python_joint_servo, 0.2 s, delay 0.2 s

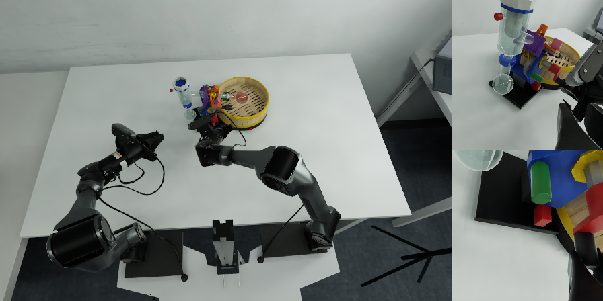R joints 56 123 -84 -65 56 73, 388 5 83, 77 -18 -61, 19 -85 49, 14. L joints 22 70 -27 86 -62 -67, 296 200 205, 68 -68 -27, -64 -74 22, 15. Camera -144 -4 924, 46 -1 -89, -6 -100 -1
right.servo_j([0.983, 2.150, -1.462, -1.131, 0.974, 1.269])
right.gripper.move(0.014)
left.servo_j([0.376, 1.228, -0.463, 1.507, -1.080, -1.166])
left.gripper.move(0.015)

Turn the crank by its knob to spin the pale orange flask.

right.servo_j([1.041, 2.187, -1.644, -1.053, 1.075, 1.154])
right.gripper.move(0.011)
left.gripper.move(0.016)
